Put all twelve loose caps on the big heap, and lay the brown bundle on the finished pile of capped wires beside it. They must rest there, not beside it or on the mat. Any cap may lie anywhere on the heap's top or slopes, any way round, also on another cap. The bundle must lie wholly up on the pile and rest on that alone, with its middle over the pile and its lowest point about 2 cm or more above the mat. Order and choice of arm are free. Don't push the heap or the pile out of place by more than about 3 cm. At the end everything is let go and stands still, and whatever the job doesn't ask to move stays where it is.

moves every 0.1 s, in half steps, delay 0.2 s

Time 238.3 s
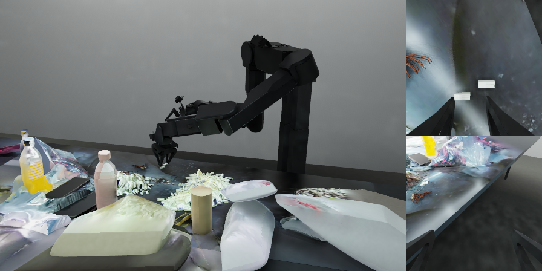C520 R456671760413539469466498594100e562678811 L455698700492599513576498565038e523623659

L495506490
L496500500
L495498502
L495498502
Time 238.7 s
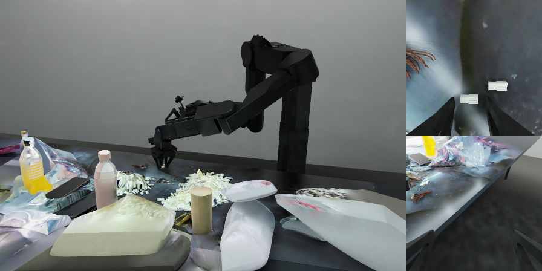C520 R456671760413539469466498594100e562678811 L454701697492599511576499565038e522623661

L495498502
L495496502
L495496502
L495498502
L495498502
L497498503
L497498503
L499498504
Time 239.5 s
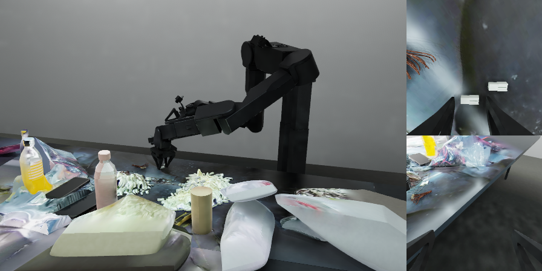C520 R456671760413539469466498594100e562678811 L454701697492599511576499565038e522623661

L499500502500502500478
L498500499500502500478
L500502500500500500489
hold
L501498503
